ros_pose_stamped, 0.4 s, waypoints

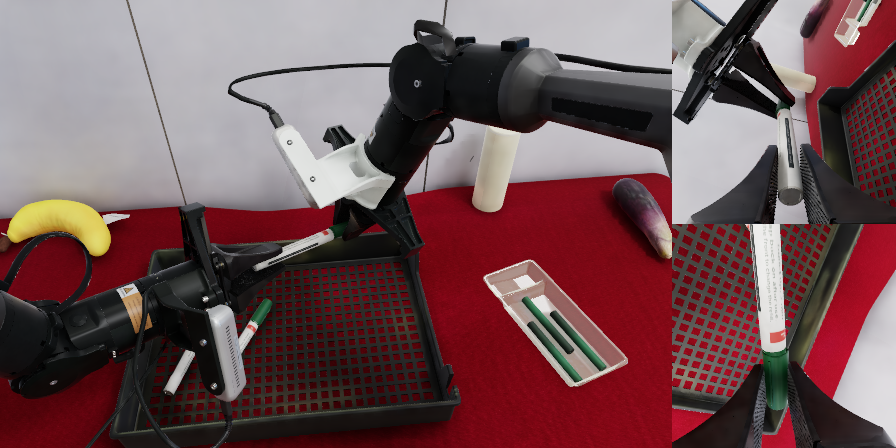R 417 -29 159, 23 32 -92, 83 43 35, 13. L 364 58 166, 53 -83 -16, -37 -6 -93, 13. Camera -16 6 570, 73 -4 -69, -8 -100 -3
right_pose: {position: {x: 0.4171, y: -0.0293, z: 0.1590}, orientation: {x: 0.497, y: 0.845, z: 0.199, w: 0.016}}
right_gripper: {position: 0.0131}
left_pose: {position: {x: 0.3639, y: 0.0584, z: 0.1659}, orientation: {x: -0.338, y: 0.683, z: -0.644, w: 0.071}}
left_gripper: {position: 0.0132}

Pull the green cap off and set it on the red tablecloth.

right_pose: {position: {x: 0.4171, y: -0.0290, z: 0.1596}, orientation: {x: 0.497, y: 0.845, z: 0.199, w: 0.016}}
right_gripper: {position: 0.0000}
left_pose: {position: {x: 0.3651, y: 0.0587, z: 0.1667}, orientation: {x: -0.338, y: 0.685, z: -0.641, w: 0.075}}
left_gripper: {position: 0.0000}
